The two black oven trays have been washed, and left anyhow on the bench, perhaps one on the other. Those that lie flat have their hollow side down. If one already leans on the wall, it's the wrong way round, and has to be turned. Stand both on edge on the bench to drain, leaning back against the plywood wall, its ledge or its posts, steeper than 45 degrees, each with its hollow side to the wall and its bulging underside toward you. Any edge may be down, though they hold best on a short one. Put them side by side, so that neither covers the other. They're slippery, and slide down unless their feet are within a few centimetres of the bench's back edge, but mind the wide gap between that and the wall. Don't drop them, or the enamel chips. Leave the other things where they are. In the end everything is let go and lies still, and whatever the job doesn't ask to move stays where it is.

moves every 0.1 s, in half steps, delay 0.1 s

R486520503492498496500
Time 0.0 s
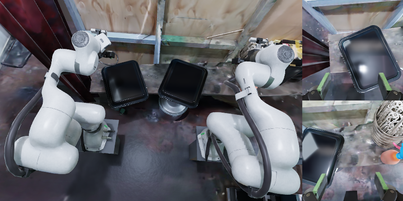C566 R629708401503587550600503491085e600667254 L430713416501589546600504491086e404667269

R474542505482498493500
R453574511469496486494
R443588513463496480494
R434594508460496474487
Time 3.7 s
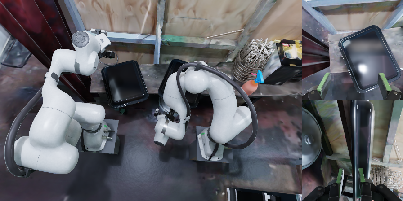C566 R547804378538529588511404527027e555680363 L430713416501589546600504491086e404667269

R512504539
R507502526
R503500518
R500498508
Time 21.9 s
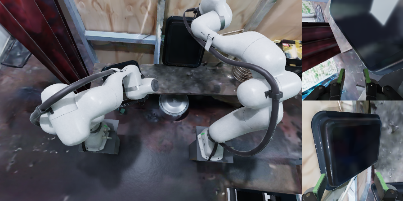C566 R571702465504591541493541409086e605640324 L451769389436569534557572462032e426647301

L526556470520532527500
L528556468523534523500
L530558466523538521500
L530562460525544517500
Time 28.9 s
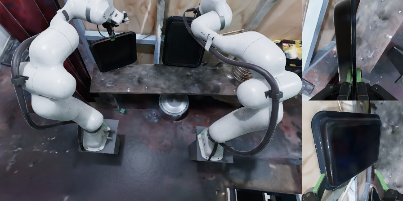C566 R571702465504591541493541409086e605640324 L440710448497600506541507409006e403640331

L521448487490438493494
L526474495494428496494
L528482500500426498494
L528484500502426498494
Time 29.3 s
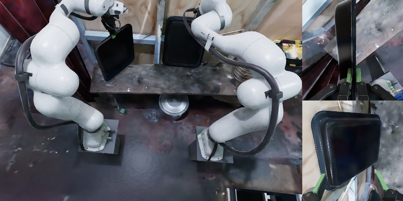C566 R571702465504591541493541409086e605640324 L443705447499600499579501438006e405640334

L526484503502426498494
L527484509500424500494
L531484510500424500494
L531482510500426498494
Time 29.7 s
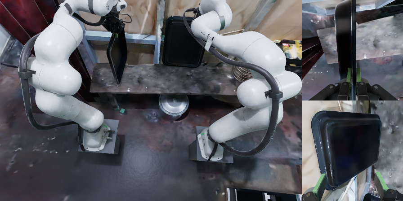C566 R571702465504591541493541409086e605640324 L448705449499600500600501491006e407640336

L527482511502426498494
L527482513502424500494
L529484516500426500494
L531484520500426500494
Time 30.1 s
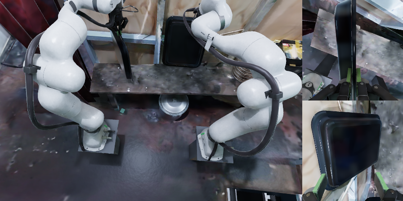C566 R571702465504591541493541409086e605640324 L452705453499600500588501547006e410640340

L529482520500424498494
L529480520500426498494
L527484523496426500494
L523488523494436502494
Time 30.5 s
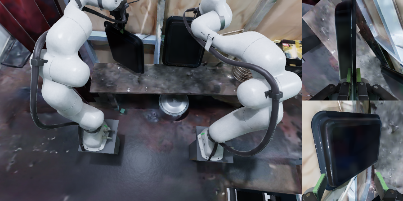C566 R571702465504591541493541409086e605640324 L457705458500600499548501588006e413642347

L523488521492448500494
L517484515494460500494
L515482511494468500494
L511482509496482500494
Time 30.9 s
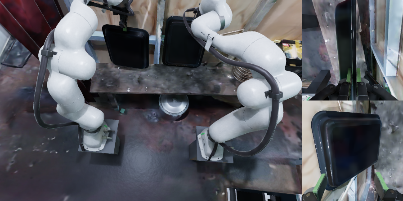C566 R571702465504591541493541409086e605640324 L460706464499600494513506599006e417645356

L510482507498494498494
L506482502
L506482494
L506482492
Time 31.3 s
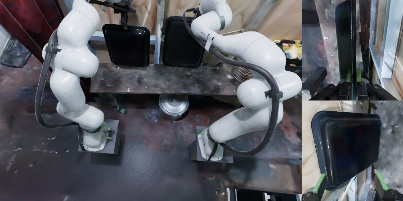C566 R571702465504591541493541409086e605640324 L461706466499600493508507599006e418646359

L506482492
L506482492
L506482492
L504488492
L504496496
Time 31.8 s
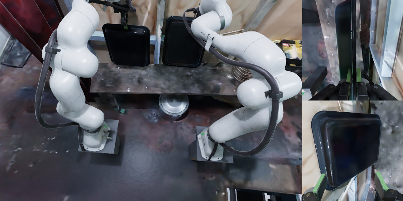C566 R571702465504591541493541409086e605640324 L461705466499600493508507599006e418646359

hold
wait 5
L502508504
L502518506504498500494
L504524508
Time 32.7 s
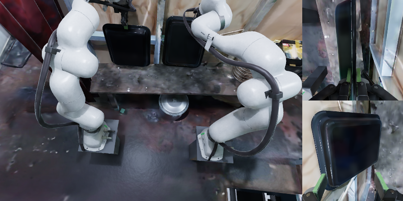C566 R571702465504591541493541409086e605640324 L462704465500600493507507599006e418646359

L502520506
L500510502
L498508502
L498510502
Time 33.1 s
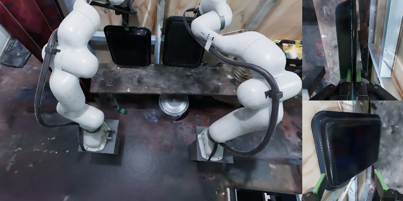C566 R571702465504591541493541409086e605640324 L463708467500600494507506600006e418646359

L498508500
L498506502
L498504500
L498504500502500502514
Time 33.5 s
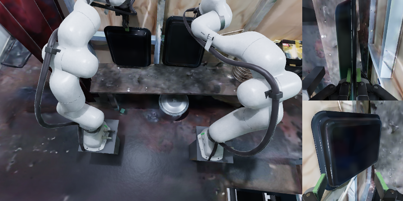C566 R571702465504591541493541409086e605640324 L463710467500600494507506600006e418646359

L498502500502500502508
L498500500502500500508
L496508498
L496512500
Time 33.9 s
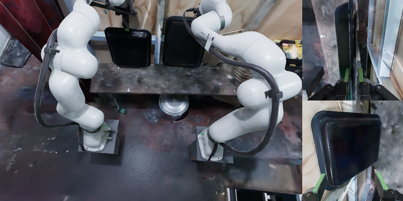C566 R571702465504591541493541409086e605640324 L463709467500600496506504600014e418645358

L500506502
hold
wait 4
L503500524
L507500546498502500500
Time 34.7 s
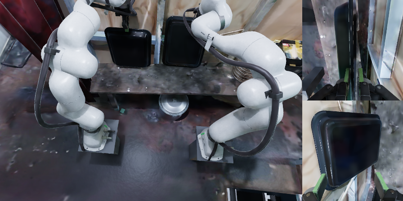C566 R571702465504591541493541409086e605640324 L463710467500600496506504600014e418646359

L507504562
L507506560
L504500532498500500515
L500498508496500500515
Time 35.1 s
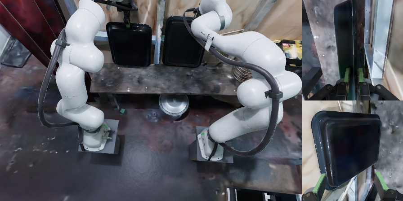C566 R571702465504591541493541409086e605640324 L464712479500600495507505600015e422651369

L500500496498500500527
L500504502502500500518
L500510504504500500528
L500512504504500500522
